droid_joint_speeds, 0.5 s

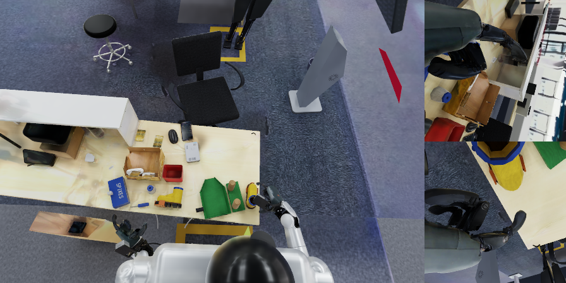R joints 5 -14 7 -104 31 28 0, 339 -218 133, 10 62 -78, 98 5 17, 97, tips 24 51 126, -1 198 133, -23 94 76, -48 99 82, -69 120 74. L joints 27 -20 32 -104 21 -7 -45, 207 404 274, 84 -24 49, -26 -96 -3, 120, tips 18 -52 64, 15 -194 135, -18 -101 65, -33 -120 76, -54 -128 64. Camera 46 55 1357, 45 -2 -89, -1 -100 2

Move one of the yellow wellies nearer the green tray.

[-0.11, -0.18, 0.13, 0.12, -0.44, 0.16, 0.06, 0.01, 0.000, 0.000, 0.000, 0.000, 0.000, 0.000, 0.000, 0.000, 0.000, 0.000, 0.000, 0.000, 0.000, 0.000, 0.000, 0.00, 0.00, 0.00, 0.00, 0.00, 0.00, 0.00, 0.00, 0.000, 0.000, 0.000, 0.000, 0.000, 0.000, 0.000, 0.000, 0.000, 0.000, 0.000, 0.000, 0.000, 0.000, 0.000]
